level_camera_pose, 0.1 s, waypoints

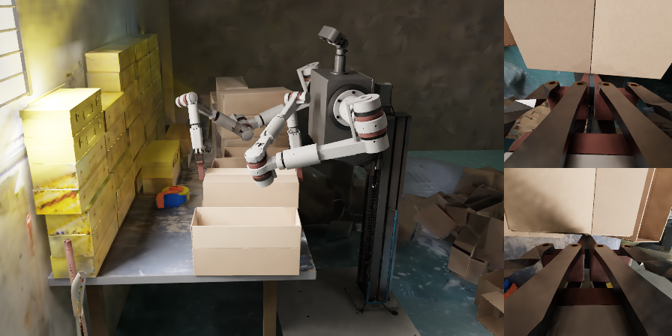R -201 682 1776, 13 92 -36, 5 -37 -93, 0. L 192 687 1775, 16 98 -9, -3 9 100, 0. Camera 922, 0 34 94, 100 0 0
R450670694513592464505463407000 L548672694516598491497509600000

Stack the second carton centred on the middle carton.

R448671710516593468507466406000 L544672710514599500495501600000
